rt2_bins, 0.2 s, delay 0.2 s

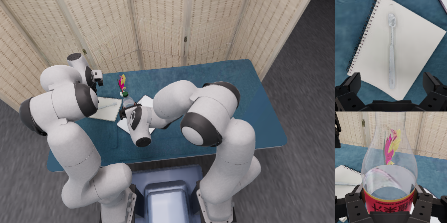R 459 187 190, 87 30 -39, 33 -94 0, 57. L 577 408 142, 0 0 -100, -97 -26 0, 85. Camera -166 -17 1122, 52 -1 -85, -5 -100 -2

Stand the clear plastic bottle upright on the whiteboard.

0 128 129 120 129 129 129 165 128 128 128 128 128 128 0
